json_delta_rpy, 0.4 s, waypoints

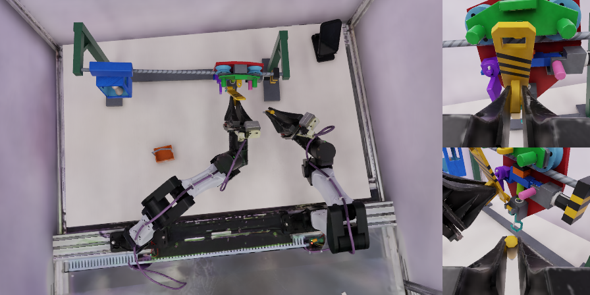R 348 -172 267, 67 70 26, 72 -69 1, 12. L 392 -63 287, 93 -7 36, 1 -98 -21, 10. Camera 40 21 1391, 19 -3 -98, -10 -99 1

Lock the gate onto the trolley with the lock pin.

{"right": {"position": {"x": -0.4, "y": 0.3, "z": -0.5}, "rotation": {"roll": 0.1, "pitch": 0.3, "yaw": 0.4}, "grip": 0.00}, "left": {"position": {"x": -0.3, "y": -6.9, "z": -9.6}, "rotation": {"roll": 0.9, "pitch": -0.1, "yaw": -0.3}, "grip": 0.00}}
